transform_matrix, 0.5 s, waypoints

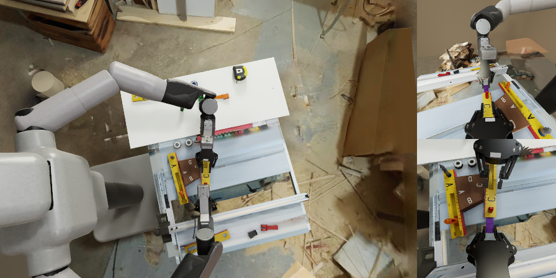R 439 -116 12, 10 49 -87, 98 -21 0, 22. L 468 -3 61, -24 -85 -47, -96 27 1, 22. Camera 460 -84 1135, 4 18 -98, 97 -23 0
right matrix: 0.186 0.977 0.103 0.439 0.847 -0.213 0.487 -0.116 0.498 -0.004 -0.867 0.012; gripper: 0.022
left matrix: -0.117 -0.964 -0.240 0.468 -0.452 0.267 -0.851 -0.003 0.884 0.009 -0.467 0.061; gripper: 0.022

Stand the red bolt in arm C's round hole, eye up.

right matrix: 0.186 0.977 0.103 0.439 0.847 -0.212 0.487 -0.116 0.498 -0.003 -0.867 0.012; gripper: 0.000
left matrix: -0.180 -0.976 -0.127 0.498 -0.802 0.220 -0.555 0.081 0.570 0.002 -0.822 0.053; gripper: 0.024
